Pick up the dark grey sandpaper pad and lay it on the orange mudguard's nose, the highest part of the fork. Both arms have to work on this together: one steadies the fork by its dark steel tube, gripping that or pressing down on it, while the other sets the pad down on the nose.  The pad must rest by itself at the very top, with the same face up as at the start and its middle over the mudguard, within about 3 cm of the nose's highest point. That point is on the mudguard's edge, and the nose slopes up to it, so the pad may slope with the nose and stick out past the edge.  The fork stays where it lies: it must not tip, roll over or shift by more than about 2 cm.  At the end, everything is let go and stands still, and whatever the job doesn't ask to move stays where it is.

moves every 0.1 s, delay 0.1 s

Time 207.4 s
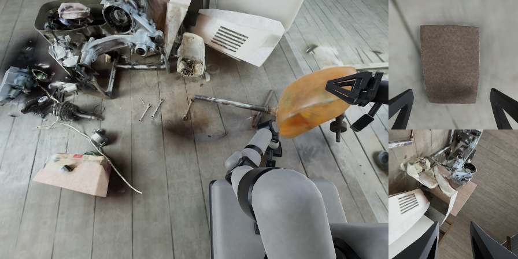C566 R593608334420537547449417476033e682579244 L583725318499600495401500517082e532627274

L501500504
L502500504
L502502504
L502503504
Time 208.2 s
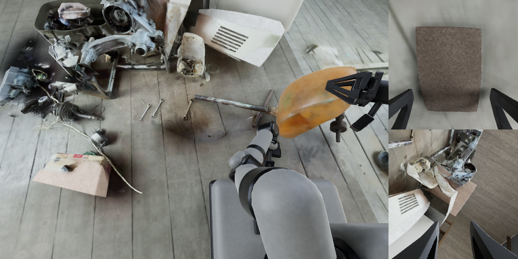C566 R593608334420537547449417476033e682579244 L583728318500600495401500516082e535626275

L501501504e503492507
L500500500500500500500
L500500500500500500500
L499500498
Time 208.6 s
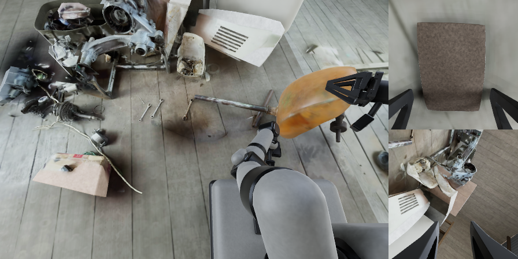C566 R593608334420537547449417476033e682579244 L583728318500600495401501515082e536624276

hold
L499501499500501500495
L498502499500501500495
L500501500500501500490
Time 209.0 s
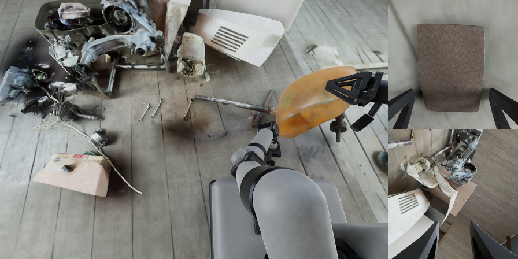C566 R593608334420537547449417476033e682579244 L583728318500600495401500516077e536624277

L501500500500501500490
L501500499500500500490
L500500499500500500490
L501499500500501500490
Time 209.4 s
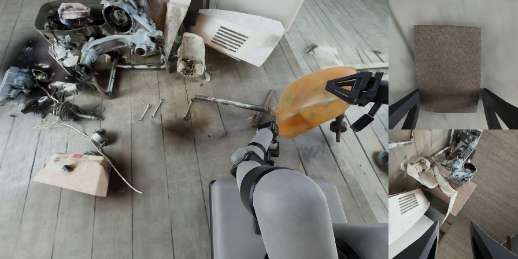C566 R593608334420537547449417476033e682579244 L582728318499600494401500516061e536624277

L501499499500501500490
L501499500501500500490
L501499500501500500495
L500500499500501500495
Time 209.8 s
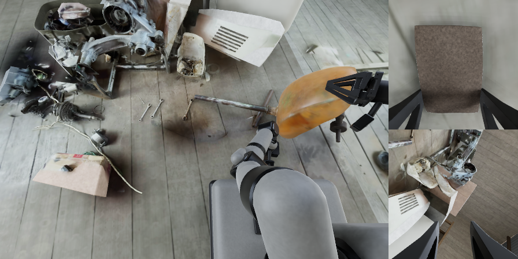C566 R593608334420537547449417476033e682579244 L582728318499600494401500516059e535624277

L501500500500501500495e504499501
L502499501500501500505
hold
L502499501
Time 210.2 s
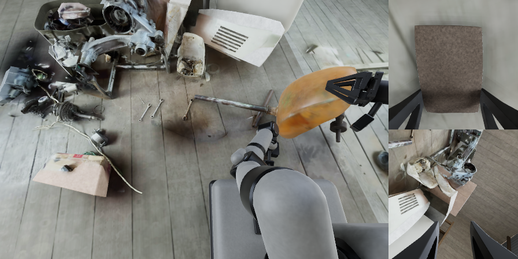C566 R593608334420537547449417476033e682579244 L582728318499600494401500516059e535624276

L502499501
L502499501
L502499501
L502499500
L502499501
L501499501
L501499501
L501486502500497497500
L501474502500494496500
L497459504499490495500
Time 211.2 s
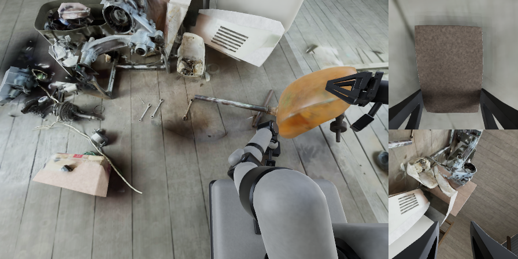C566 R593608334420537547449417476033e682579244 L584722319503600494401504511059e530625275

L493452504497487494500
L492448507497485493500
L491447511498483493500
L492447511497483492500
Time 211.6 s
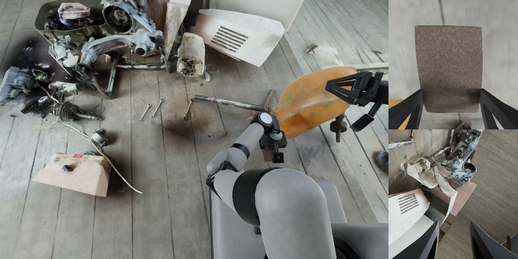C566 R593608334420537547449417476033e682579244 L583701322515599492401514492059e516626270

L493449509497484492500
L493451511497483492500
L495451511497483492500
L495451510497484492500
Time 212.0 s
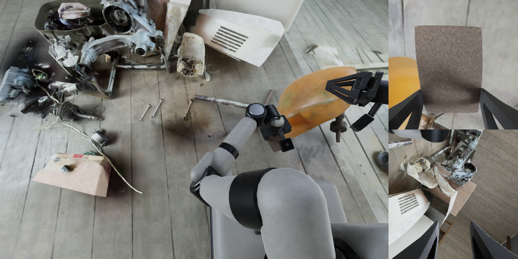C566 R593608334420537547449417476033e682579244 L582680327529595493409526467059e506624266

L496451510497484491500e477485499
L496452511497484491500e476482502
L494450515498484492500
L498448513498484491500
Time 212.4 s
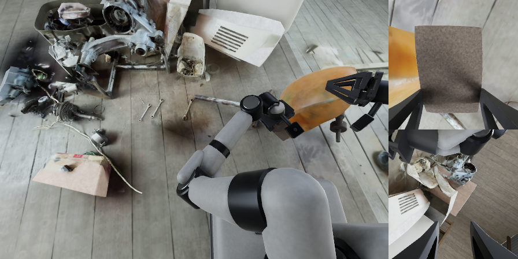C566 R593608334420537547449417476033e682579244 L581661331543590497423534446059e499621265

L497449514497484491500
L496452511497484492500e485483504
L497452510497484492500e484480506
L496448514498484492500
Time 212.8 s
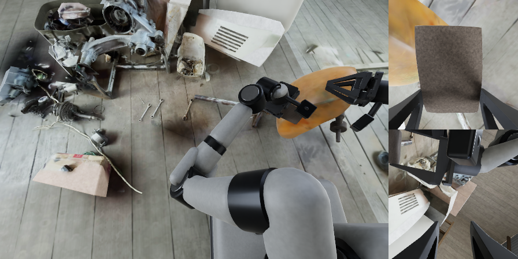C566 R593608334420537547449417476033e682579244 L579642337552585504444539427059e495617266

L499446514498485491500
L499453513499487492500e494485508
L502459508499490493500e493482509
L499469508500492495500
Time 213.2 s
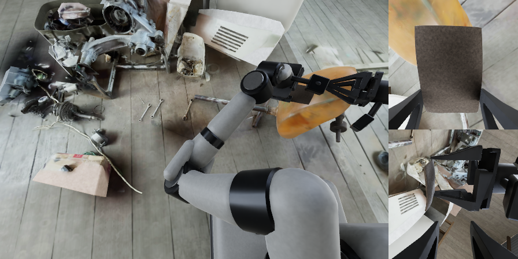C566 R593608334420537547449417476033e682579244 L578624343560579513464542417059e492613268

L500479504500494497500
L500488502500497498500
L502492500e496493502
L502495500e496493502
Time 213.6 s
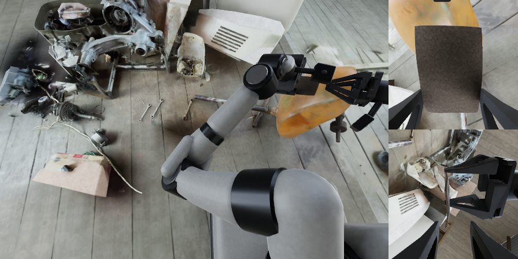C566 R593608334420537547449417476033e682579244 L578619344562577515470542414059e491610270

L501496500
hold
hold
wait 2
R495502503500500500495
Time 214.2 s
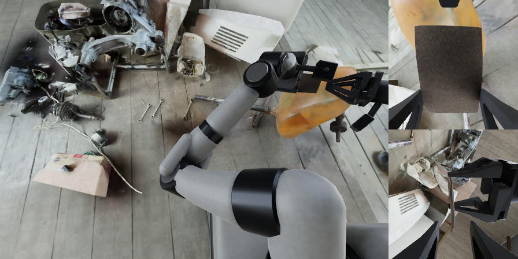C566 R593608334420537547449417476033e681578245 L578618344562577516470543415059e491609270

R491504506500500499495
R490504506500500499492
R492503505500500500495
R493503504
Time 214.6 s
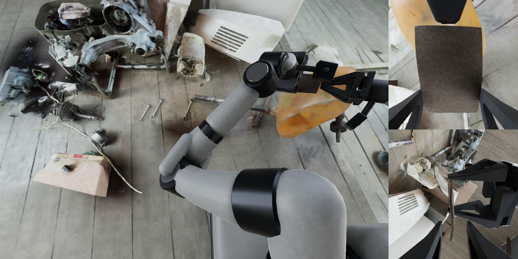C566 R590609336420537547448418476024e680575248 L578618344562577516470543415059e491609270

R494503504
R494502504
R494501504
R495500503
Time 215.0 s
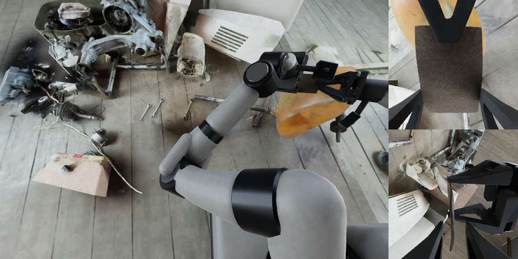C566 R587611337420537547448418476024e680573251 L578618344562577516470543415059e491609270

R498500501500500500495e499493505
R500499501500500500495e500494502
R499497501501500500491
R496496498501499500491
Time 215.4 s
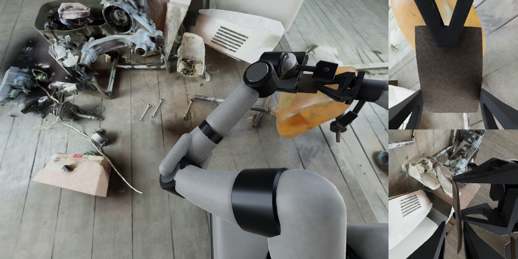C566 R588612338421538548448418478016e679572253 L578618344562577516470543415059e491609270

R497498498501499500493
R498498498501499500495
R498499498500500500495
R499500499500500500495
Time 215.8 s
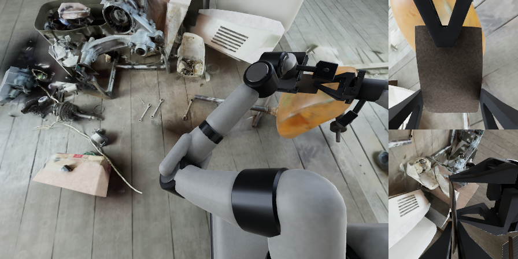C566 R587611338420537547448418477004e679572253 L578618344562577516470543415059e491609270

R498499499
R498499499
hold
R499500499500500499506
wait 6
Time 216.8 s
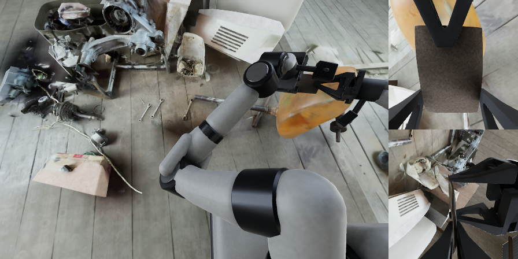C566 R587611338420537548448418477004e679572253 L578618344562577516470543415059e491609270

hold
L500500499501500500520
L500499499501500499520
R505499499 L495502502500498499513
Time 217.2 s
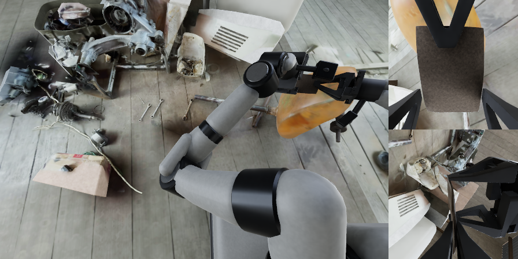C566 R587611337420537547448418477004e679572252 L578618344562577517470543415076e490608270

R510497499 L491506505499497499500e493496495
R513495498500501501500 L487508507499496499500e491496494
R513495498 L485508508500496499500
R512497496 L485508509500496499500
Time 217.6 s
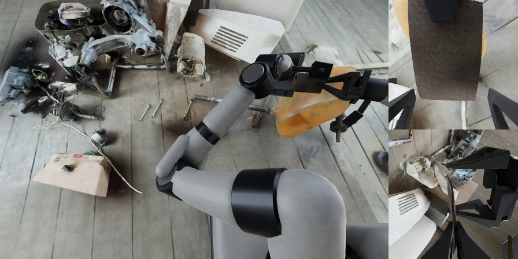C566 R590609337420536548449417477004e680574249 L575619346563575519474543414077e489608268

R512498496499501500500 L487510508499496499500
R512497496 L487511507498496499500
R512497497 L487508507499496499500
R513498498500501501500 L490511508499495499500
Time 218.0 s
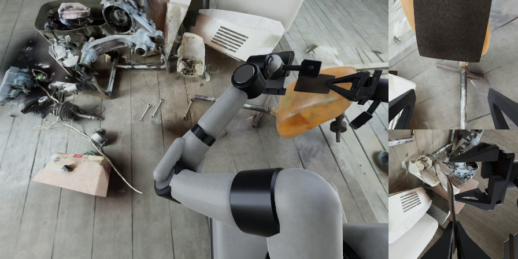C566 R594608335421537548449417479004e682578244 L570622349563575521479543412077e488609267

R516498500500502502500 L493514508499494499500e498500497
R518498501499503502500 L493516508499493499500e498501497
R518499502499503501500 L493516508498493499500
R519498504499503502500 L494516507498494498500
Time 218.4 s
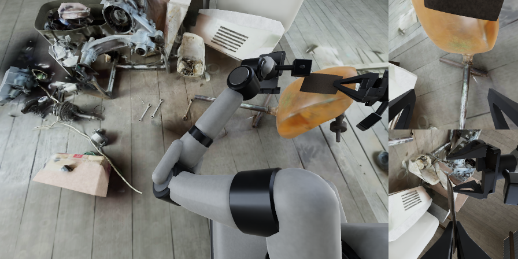C566 R599607335421535550450416480004e682582240 L567625353562574527488543411077e487609266

R519498503499503502500 L494517507498493498500
R515498502 L497513505498495499500
R515500503499502501500 L498512506499495499495
R516500504498503502500 L499514507499494499495
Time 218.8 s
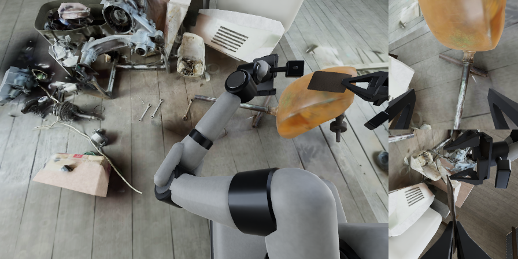C566 R604606335421535551451415482004e682585237 L566629355562573530495541409076e488612265

R519499506498504503500 L499516507499493499490
R519500505498504503500 L500518506498493499490
R519500505498503503500 L500516507499493498490
R518500505498503503500 L500516507499493498490
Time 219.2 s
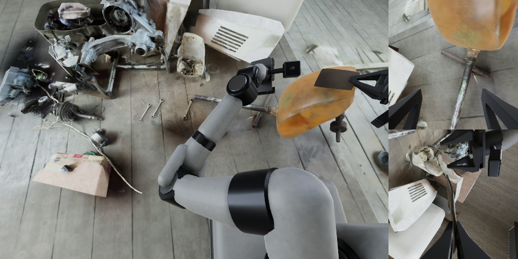C566 R610605337423533554452413485004e682586235 L566634358561572534504540409060e490614265

R514500504499503502500 L500513504499495499490
R513501504499503503500 L501514504498495499490
R515502505498503503500 L502514506499494499490
R518501506498504503500 L502517506499493499490
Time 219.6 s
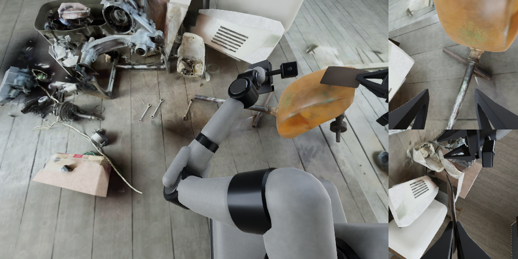C566 R614605339424532556454412488004e682588234 L566638360560571538512539409044e493617264

R518501506498504503500 L503517504498494499490
R518501506498503504500 L502517505498493499490
R518502507497503504500 L502516506499493499490
R513501504498503503500 L503513504499495499490
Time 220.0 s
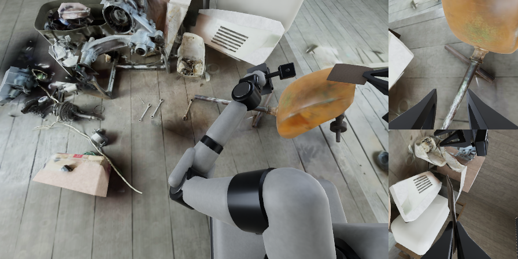C566 R621605341425531559457410493004e682589234 L567643363558570542521537410027e496620264

R511501504499502502500e500506499 L503514503499496499490
R512502505499503503500 L503515505499495499490
R514499507500503502500 L503518505499494499491
R514495507500503502500 L504518504498494499492
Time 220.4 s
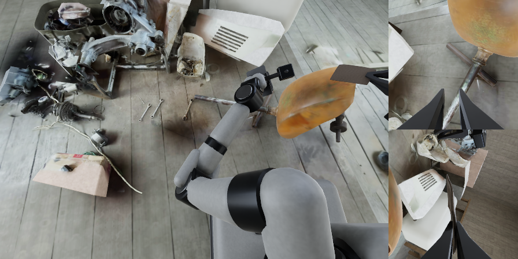C566 R624607343426530561460408496004e682590234 L568648365556570545527536411011e499622265

R515499507499503503500 L504517504498494499494
R515501506499503503500 L504517505499494499495
R514503505498502503500 L504516505499494499500
R512503505498502503500 L504517504499494499500
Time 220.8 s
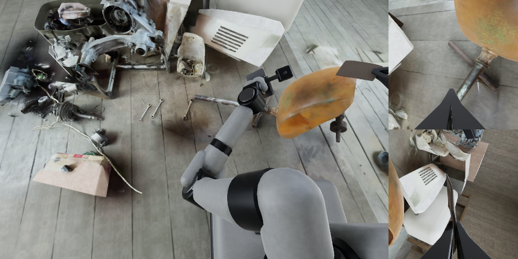C566 R630607345428529563462407499004e682590234 L570653367554569548535534413000e504625265

R511503506499502503500 L504517504499495499500
R510504506499502503500 L504518503499495499500
R512504507499503502500 L504518503499495499500
R512504507499503502500 L505517503499496499500
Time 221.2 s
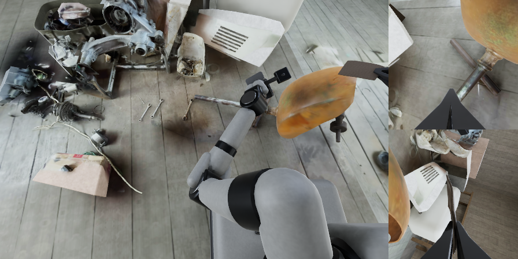C566 R633609347429529564464407502004e682588235 L571658369552568551542532415000e508628265

R513503508500503503500 L505517504499496499500
R513504508500503503500 L505517504499495499500
R513503508499503502500 L505517504499495499500
R510502506500503501500 L504511502
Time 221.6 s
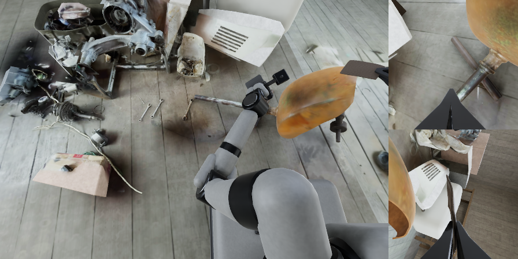C566 R636611349430528566467406505004e683587237 L572664371550568553548530417000e512629265

R507503505 L503511502500498500500
R505507505500502502500 L503513503500497500500
R506512506 L504517503499497500500
R508511507 L505517503499497499500
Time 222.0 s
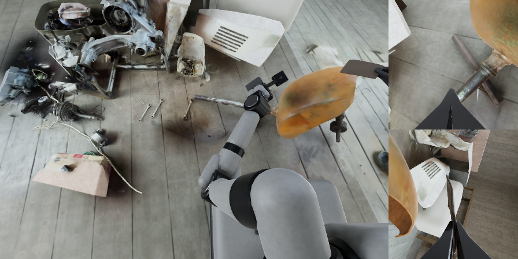C566 R637612351430526567470405506004e683585239 L573669372548569554551529419000e516631265

R507510506500502500500 L505515505500497499500
R507511506 L506515504500497499500
R507512506 L505515504500497500500
R508513506500502500500 L504515504500496500500
